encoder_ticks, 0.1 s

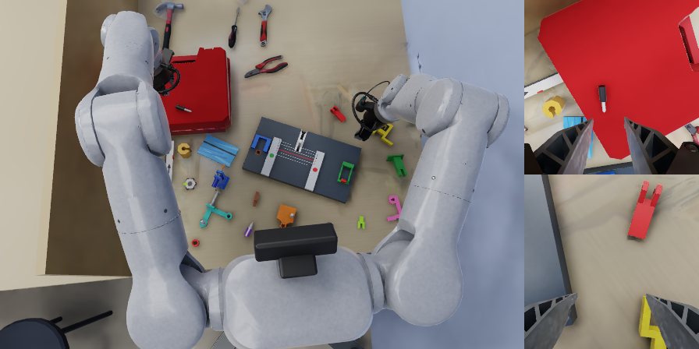R joints 19 -66 -93 -74 106 2 32, 456 -320 52, 12 16 -98, 79 -61 -1, 61. L joints -31 -85 97 -60 107 32 47, 559 250 221, 12 -6 -99, 88 -45 14, 28. Camera 22 50 1057, 30 -3 -95, -10 -99 0
2262,1293,989,1202,3254,2067,2408,61,1700,1082,3148,1364,3262,2409,2582,28

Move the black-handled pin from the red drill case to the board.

2234,1293,975,1272,3255,2106,2452,62,1700,1082,3148,1364,3262,2409,2582,28
